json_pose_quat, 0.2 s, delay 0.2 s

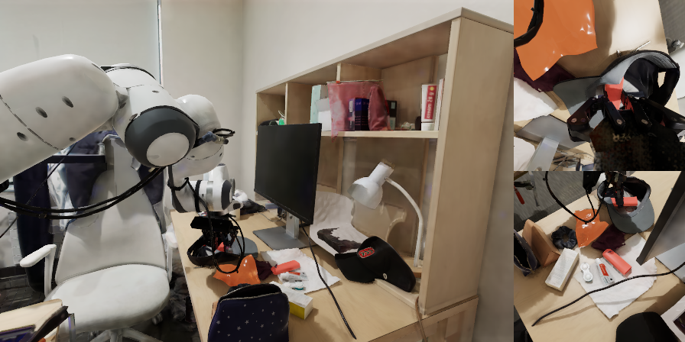R 613 336 31, 13 15 -98, -68 73 2, 34. Camera 226 -487 469, 55 83 -14, 84 -55 2
{"arm": {"position": [0.613, 0.336, 0.031], "rotation": [0.089, -0.365, 0.926, 0.045], "gripper": 0.034}}

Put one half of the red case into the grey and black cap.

{"arm": {"position": [0.626, 0.340, 0.022], "rotation": [0.095, -0.380, 0.919, 0.042], "gripper": 0.000}}
